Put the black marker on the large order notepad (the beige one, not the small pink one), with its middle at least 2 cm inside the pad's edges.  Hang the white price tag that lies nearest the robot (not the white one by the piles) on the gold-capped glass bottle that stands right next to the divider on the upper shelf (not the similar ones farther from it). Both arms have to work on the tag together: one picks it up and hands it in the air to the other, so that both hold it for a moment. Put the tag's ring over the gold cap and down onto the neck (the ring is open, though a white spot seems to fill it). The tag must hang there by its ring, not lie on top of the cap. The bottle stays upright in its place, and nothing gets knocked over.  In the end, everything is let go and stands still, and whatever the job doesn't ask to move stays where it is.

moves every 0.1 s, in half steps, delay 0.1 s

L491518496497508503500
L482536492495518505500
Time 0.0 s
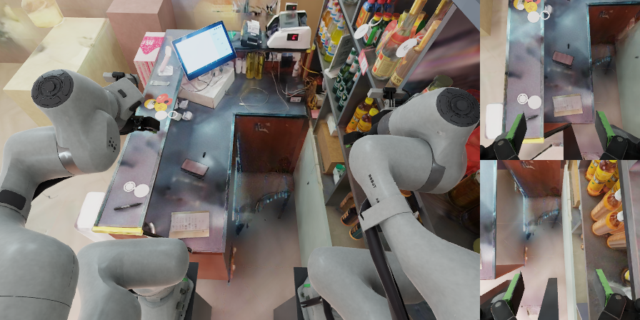C556 R589655363504588547600497496088e568611214 L426650373501587550600500497087e437610222

L466560488490530509493
L455578485488538509493
L462570489490534509493
L465572491488536509495
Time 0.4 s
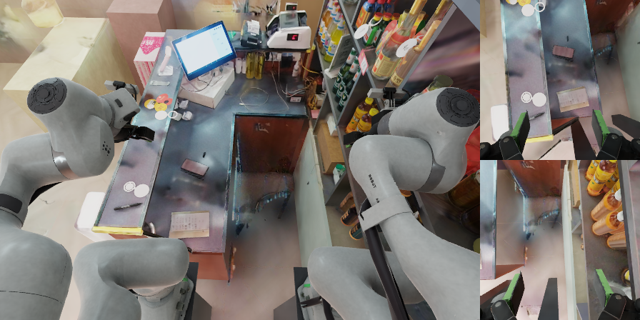C556 R589655363504588547600497496088e568611214 L420660371505589545598504482080e435609223

L467574492488540511495
L472564495490536511500
L467570494490538511500
L466574494490540511500
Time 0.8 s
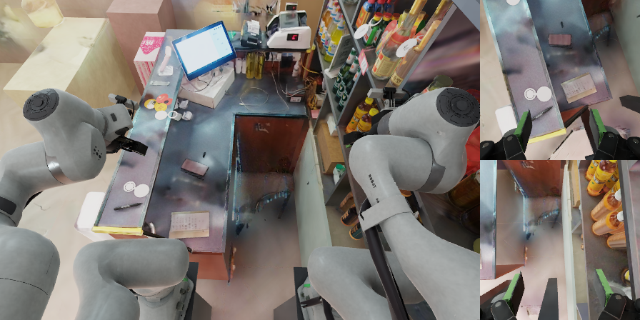C556 R589655363504588547600497496088e568611214 L415670368507592538594507466076e432607225

L468566496492538510500
L466572496490538511491
L464576495488540511491
L468568496490536511491
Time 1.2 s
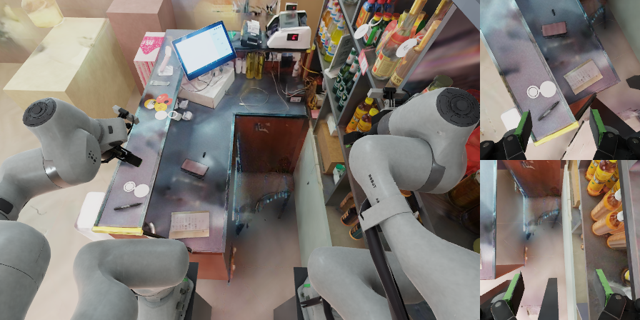C556 R589655363504588547600497496088e568611214 L410680366509595531586509449067e428604229

L466572496490538511495
L462576495488540511495
L466568496490536511500
L464574495488538511500
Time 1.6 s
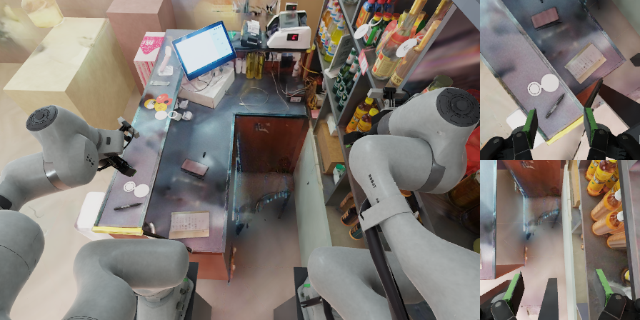C556 R589655363504588547600497496088e568611214 L404691364510596524575509434062e425600234

L461578493488542511500
L466568494490536511500e464470559
L462572495488538511491
L457576494488540511491
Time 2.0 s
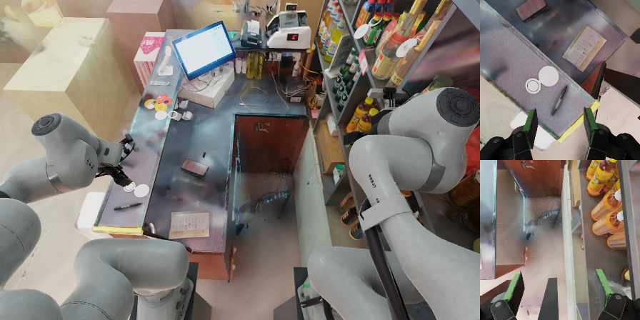C556 R589655363504588547600497496088e568611214 L399701362509598518562509422061e422595242

L462566497488536511491
L456572497486538512495
L450574496487540514495
L452566498487536514500
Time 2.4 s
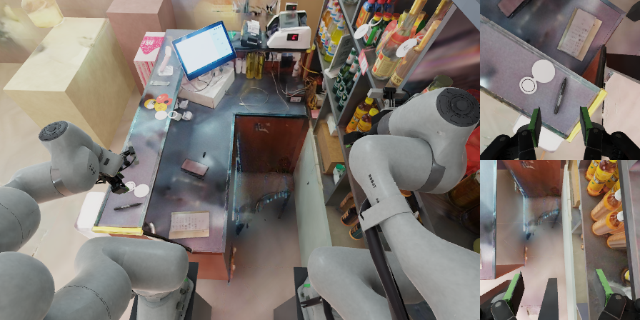C556 R589655363504588547600497496088e568611214 L395712360507599511546507412048e418592251

L450572498487534514494
L452578498487534514495
L450588498487536514495
L459566500490526511500
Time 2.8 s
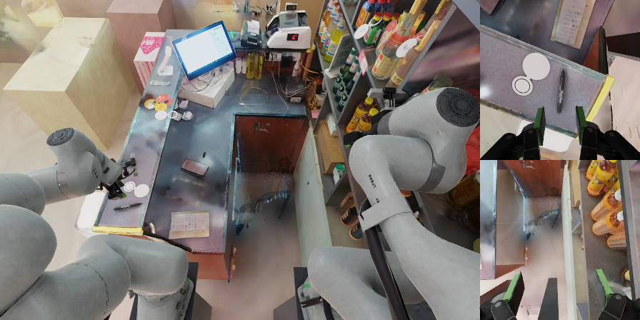C556 R589655363504588547600497496088e568611214 L391721358505600507534505406042e417588262

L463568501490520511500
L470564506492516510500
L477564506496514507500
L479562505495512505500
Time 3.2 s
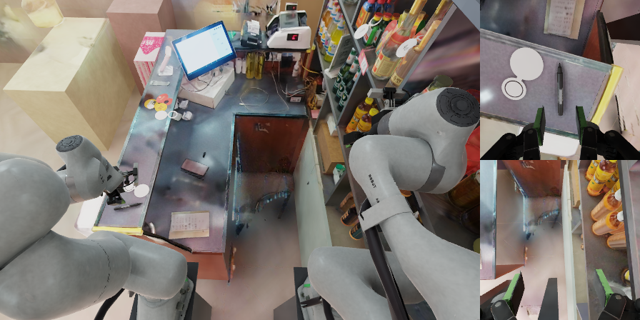C556 R589655363504588547600497496088e568611214 L387732357502600503524503403043e417585279

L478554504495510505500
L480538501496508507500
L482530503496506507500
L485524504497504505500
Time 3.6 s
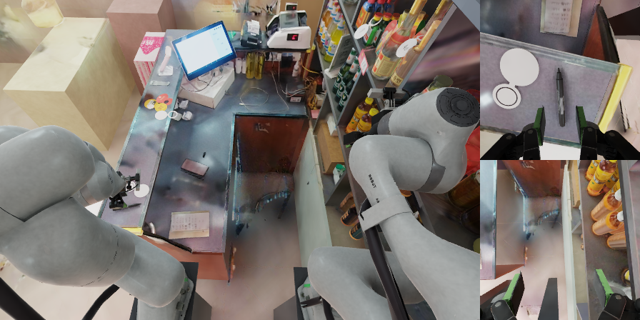C556 R589655363504588547600497496088e568611214 L386739357501600501520501402043e421585292

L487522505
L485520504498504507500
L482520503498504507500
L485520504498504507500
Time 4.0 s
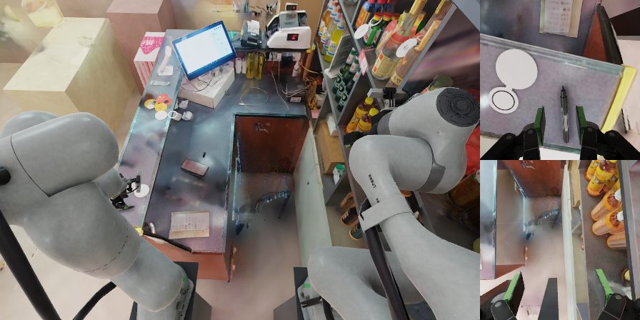C556 R589655363504588547600497496088e568611214 L386742357502600502520501402043e426585301

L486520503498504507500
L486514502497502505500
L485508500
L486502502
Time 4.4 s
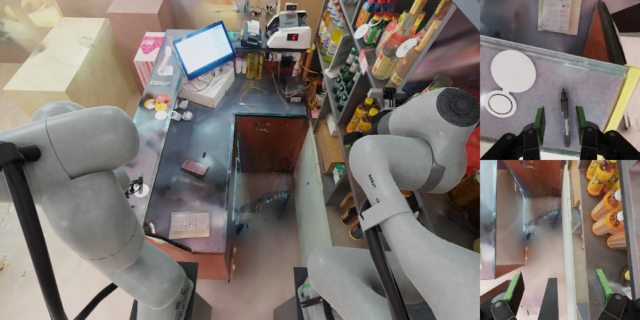C556 R589655363504588547600497496088e568611214 L386745357500600500520500402043e431587308

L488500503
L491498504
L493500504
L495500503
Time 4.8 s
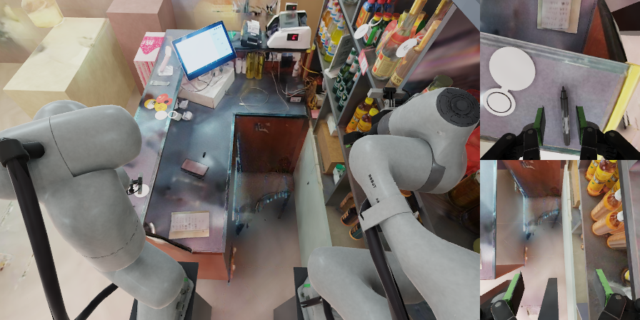C556 R589655363504588547600497496088e568611214 L385745357500600501520501402043e431587309

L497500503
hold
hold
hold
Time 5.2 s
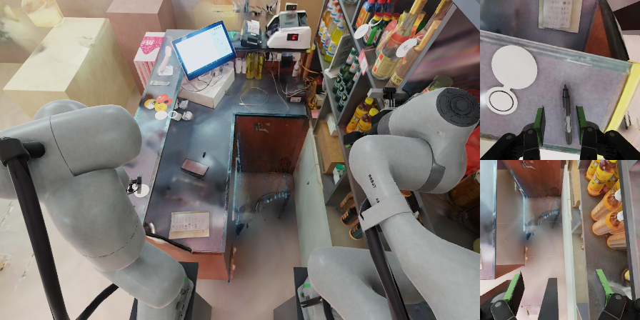C556 R589655363504588547600497496088e568611214 L385744358500600501519501402043e431587309

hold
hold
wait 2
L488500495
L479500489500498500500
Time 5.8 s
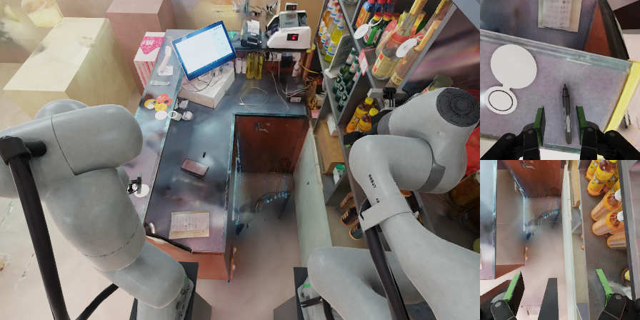C556 R589655363504588547600497496088e568611214 L384745358499600501519501402043e431587310

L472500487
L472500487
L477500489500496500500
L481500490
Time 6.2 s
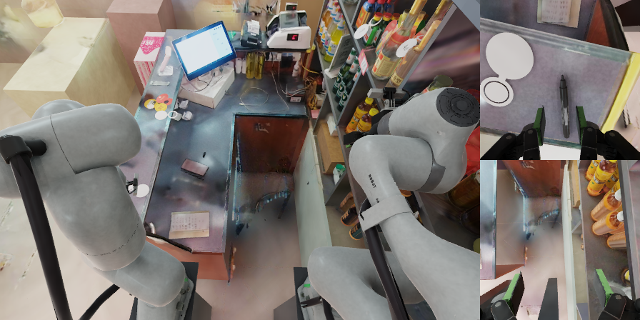C556 R589655363504588547600497496088e568611214 L381745356499600501520501402043e431588310

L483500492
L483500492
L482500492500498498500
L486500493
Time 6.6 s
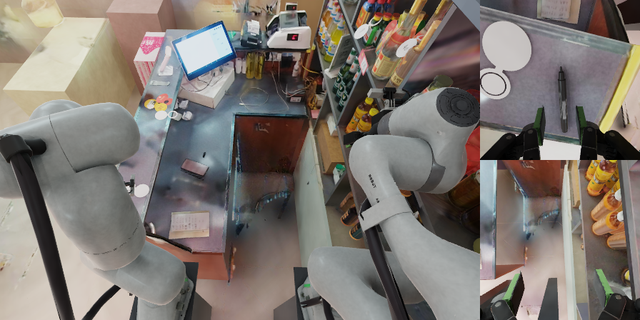C556 R589655363504588547600497496088e568611214 L378744355499600501521501402043e430588310

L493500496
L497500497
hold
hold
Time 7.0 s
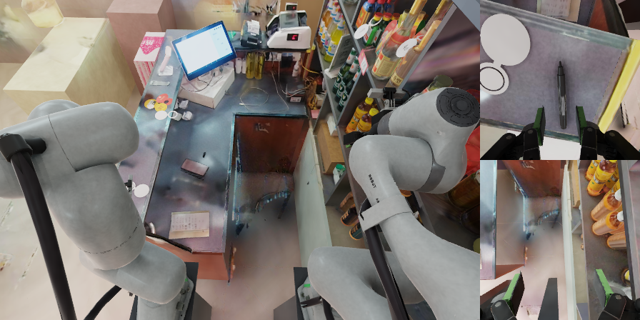C556 R589655363504588547600497496088e568611214 L377744354499600501522501402043e430588311

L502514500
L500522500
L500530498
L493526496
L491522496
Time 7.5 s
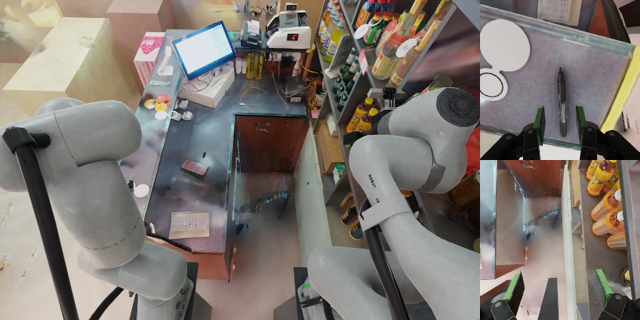C556 R589655363504588547600497496088e568611214 L378748354501600501522501402043e430589315

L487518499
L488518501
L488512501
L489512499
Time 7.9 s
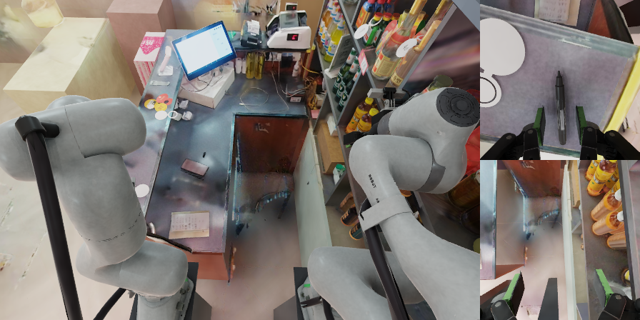C556 R589655363504588547600497496088e568611214 L378750354501600500522500402043e430591319

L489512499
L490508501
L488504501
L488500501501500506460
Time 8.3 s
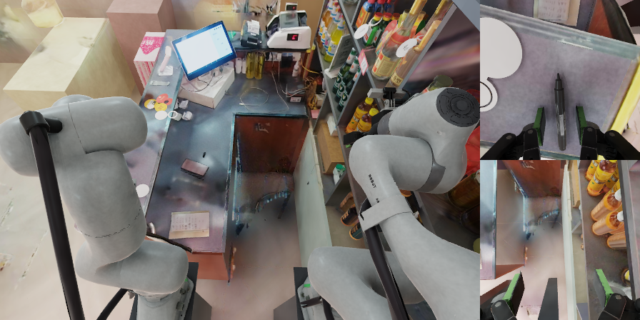C556 R589655363504588547600497496088e568611214 L378752354501600500522500402043e430593321

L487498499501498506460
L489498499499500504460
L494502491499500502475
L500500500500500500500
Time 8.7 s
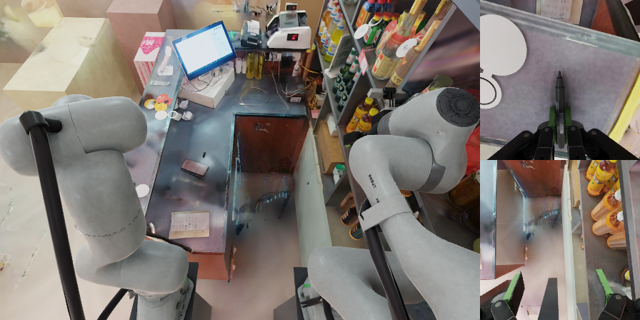C556 R589655363504588547600497496088e568611214 L378752355501600501522501402012e429593321

hold
hold
L500500500500500500514
L500472500500500500488
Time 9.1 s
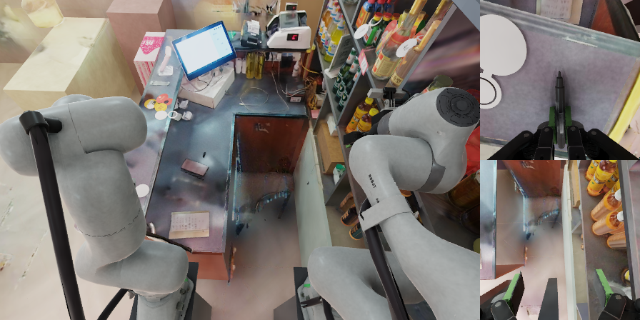C556 R589655363504588547600497496088e568611214 L378752355501600501522501402012e430592321

L500444500500500500488
L517406504502488501480
L549376512509474502488
L598396518516458500488e408446224
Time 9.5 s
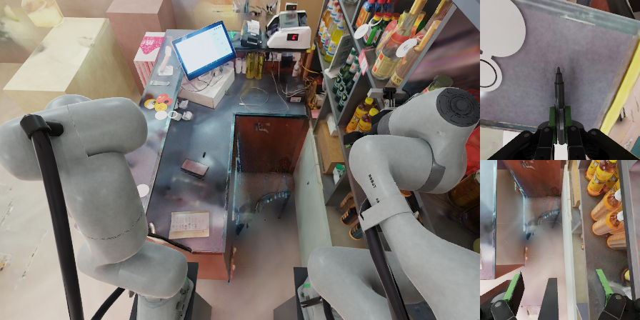C556 R589655363504588547600497496088e568611214 L371745355494600495522497402012e429590315

L633420518522446498488e413458243
L650440519527436501490e433470280
L652452521530428505490e458480321
L649460524529424509490e481486362
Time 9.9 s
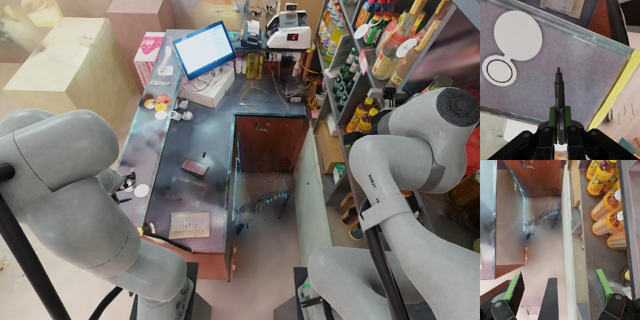C556 R589655363504588547600497496088e568611214 L379740356493600496536499407012e425585300

L645468525528424511490e501490399
L638476524526424512490e515492428
L634482521524426512490
L627484519522430513490
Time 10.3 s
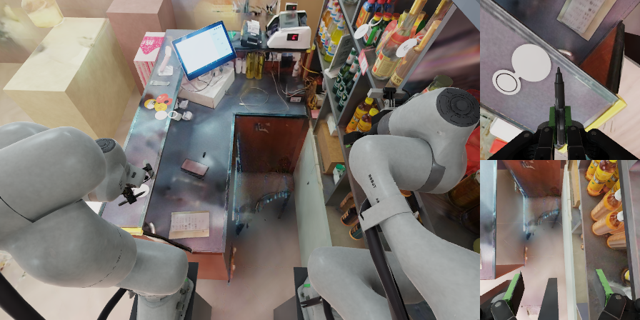C556 R589655363504588547600497496088e568611214 L396737360486599501566510425012e425584291

L617486515521434511490
L607486514519438512490
L593486507517442510490
L584486505516444513490
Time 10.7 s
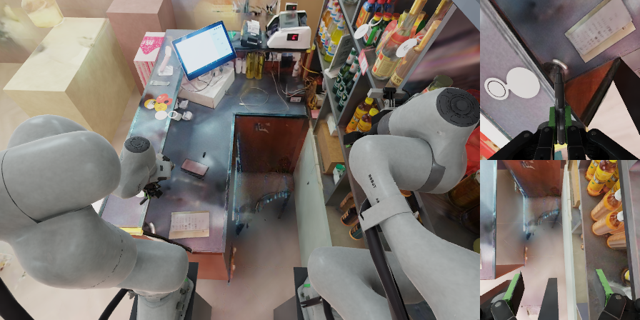C556 R589655363504588547600497496088e568611214 L411738363480598502583519448012e429584292

L580486506514444513490
L583488510512446514490
L585490515512446514490
L583512518512446514490
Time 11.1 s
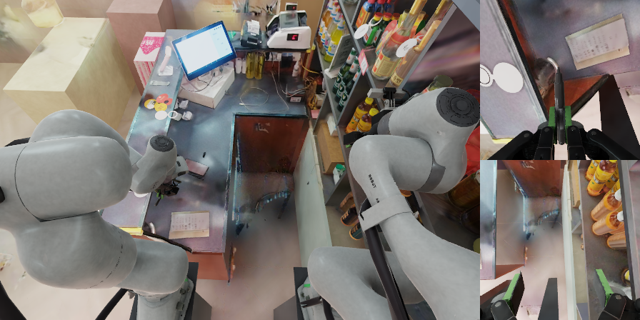C556 R589655363504588547600497496088e568611214 L424737363473596500594527477012e433584294

L581534518512446514490
L557538514507460511490
L542562512504468509490
L528576511502474508490
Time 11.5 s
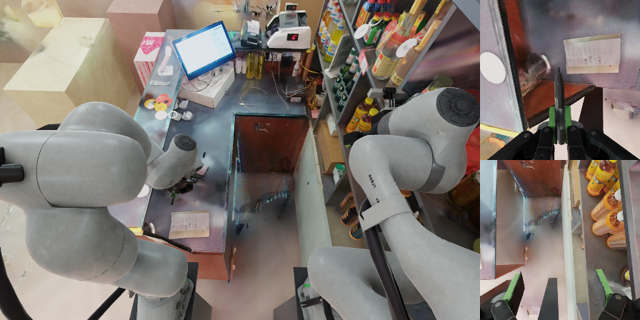C556 R589655363504588547600497496088e568611214 L433741364469595498595531497012e437585300

L526590512504476507490
L522578515505484505490
L516584514505490505490
L510588514505494505490
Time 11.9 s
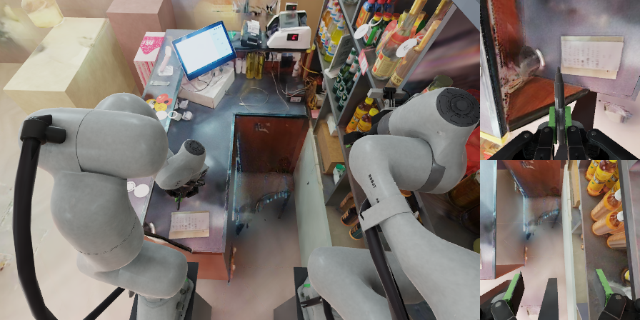C556 R589655363504588547600497496088e568611214 L436752364467594494594534508012e442590315

L503592514507496502490
L501576512507496502490
L497580511505498503490
L495584512505500503490
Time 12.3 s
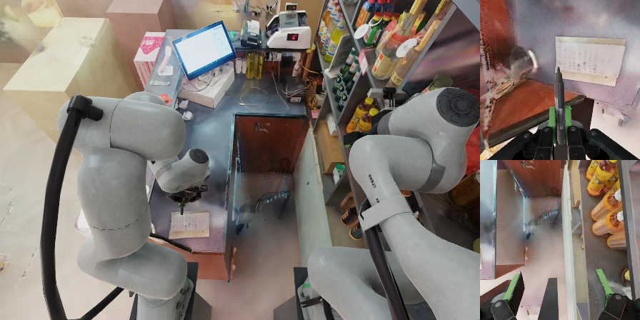C556 R589655363504588547600497496088e568611214 L436766364467594492593534510012e447599330

L495590512507500502490
L496576509507500502490
L496580507505500503490
L494584510505502503490
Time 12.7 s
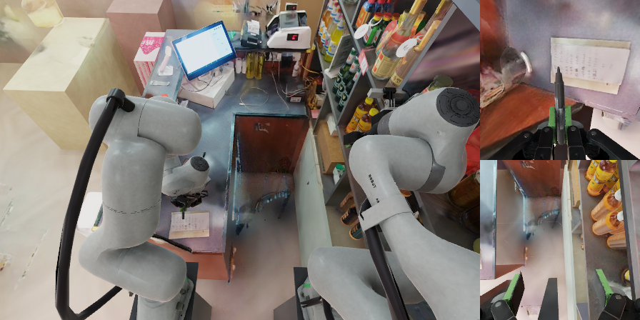C556 R589655363504588547600497496088e568611214 L436778364466594492593534511012e453610341

L495590512507502502490
L492574510507502502490
L492578508505502503490e565594537
L492580508505502503490e566600531
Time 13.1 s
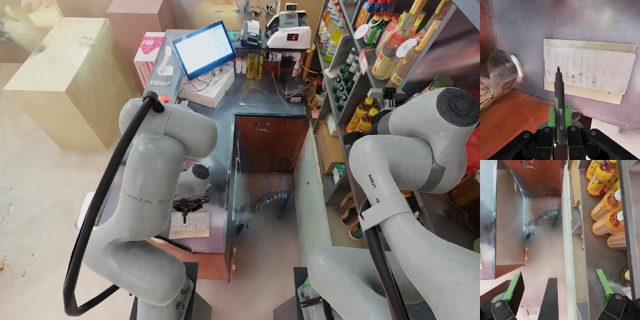C556 R589655363504588547600497496088e568611214 L435789363466594493593534511012e460622348

L492586510506502500490
L493570512506502500490
L490574511505502503490
L490574511505504503490
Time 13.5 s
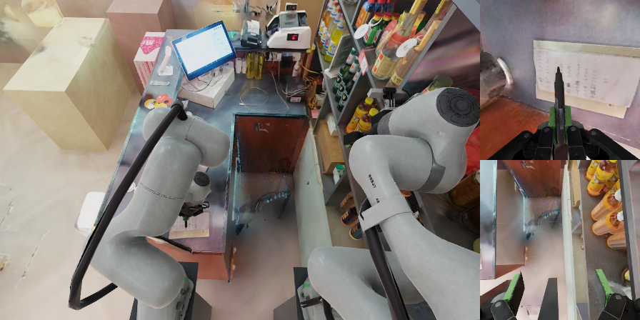C556 R589655363504588547600497496088e568611214 L434803363466594493593534512012e467638353

L492572510505502503490
L490562511504502501490
L492554510
L493540514e539562490
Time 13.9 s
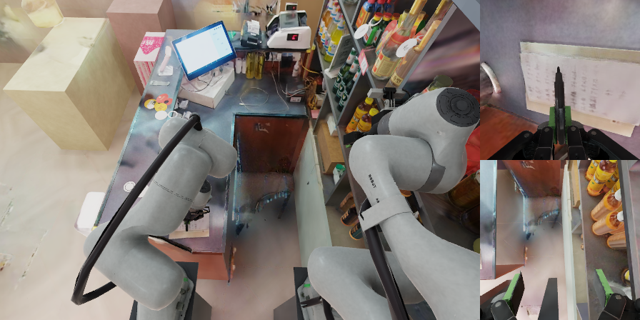C556 R589655363504588547600497496088e568611214 L433814362466594493593535511012e472649355

L494528516507502502490e536548489
L495518514505502503490
L495510514505504503490
L498502517504502501490e528516487
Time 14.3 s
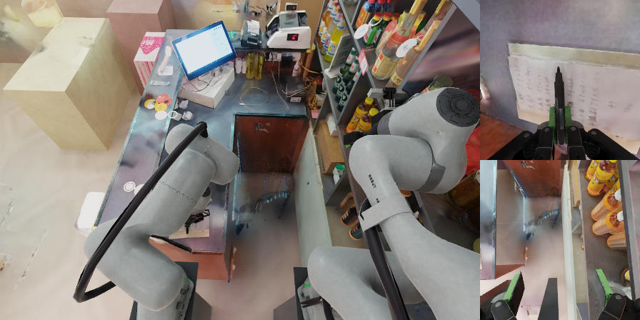C556 R589655363504588547600497496088e568611214 L433821362466594493593534511012e473658355

L497500513
L498500509
L498500500
L502500501
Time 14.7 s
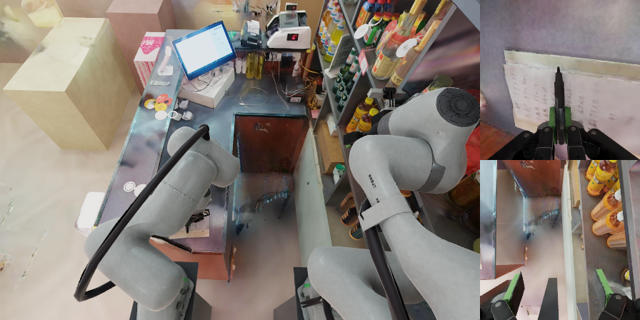C556 R589655363504588547600497496088e568611214 L432824364466594493593535512012e474661355

L503496505
L504494507
L504490509
L504490509
